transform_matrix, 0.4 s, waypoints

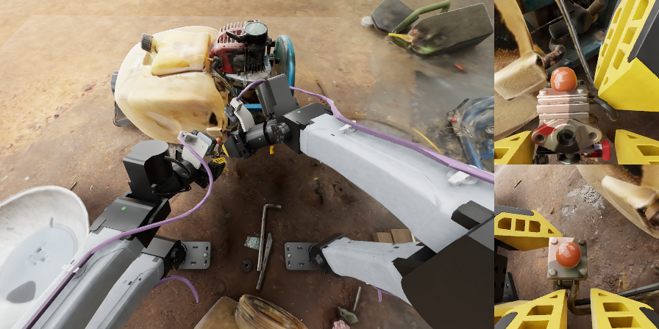R 279 56 160, 6 79 -61, 70 -47 -55, 12. L 264 99 144, 72 -49 -49, -58 -81 -4, 52. Camera 57 2 557, 39 0 -92, 1 -100 0
right matrix: 0.715 0.697 0.056 0.279 0.392 -0.466 0.793 0.056 0.578 -0.545 -0.607 0.160; gripper: 0.012
left matrix: 0.375 -0.580 0.723 0.264 -0.310 -0.813 -0.492 0.099 0.873 -0.040 -0.486 0.144; gripper: 0.052

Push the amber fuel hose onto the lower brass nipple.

right matrix: 0.717 0.695 0.039 0.277 0.402 -0.459 0.792 0.046 0.569 -0.552 -0.609 0.166; gripper: 0.010
left matrix: 0.387 -0.564 0.729 0.266 -0.306 -0.825 -0.476 0.103 0.870 -0.039 -0.492 0.144; gripper: 0.041
